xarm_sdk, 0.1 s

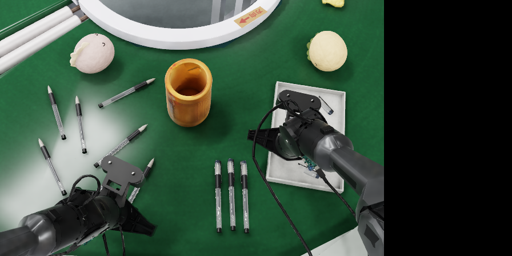R 382 -215 20, 29 -8 -95, 24 97 0, 26. L 254 108 17, 34 -16 -93, 44 90 0, 22. Camera 7 -9 850, 45 -1 -89, 0 -100 2
right.set_servo_cartesian([382.0, -215.0, 20.1, -179.9, 17.5, 165.9])
right.set_gripper_position(270)
left.set_servo_cartesian([253.9, 108.1, 17.3, 179.9, 22.1, 154.1])
left.set_gripper_position(228)

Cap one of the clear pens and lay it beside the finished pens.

right.set_servo_cartesian([383.6, -213.7, 15.1, -180.1, 17.4, 165.9])
right.set_gripper_position(264)
left.set_servo_cartesian([253.9, 107.0, 13.5, 180.2, 22.0, 154.2])
